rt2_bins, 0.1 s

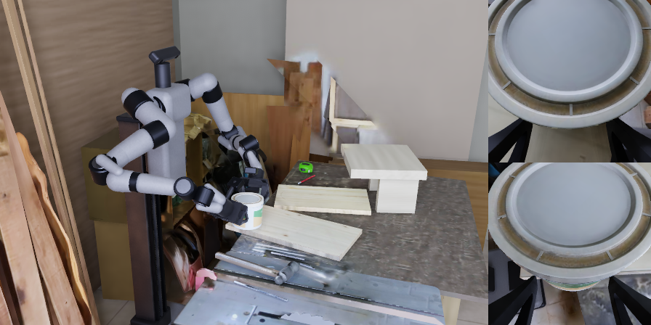R 377 -249 70, 19 75 -64, 97 -25 -1, 63. L 385 -139 69, 9 -75 -65, -99 -11 -1, 64. Camera 901 -1661 815, -31 88 -34, 94 34 0

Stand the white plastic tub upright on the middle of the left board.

0 128 128 133 127 128 128 77 128 128 133 128 128 128 76
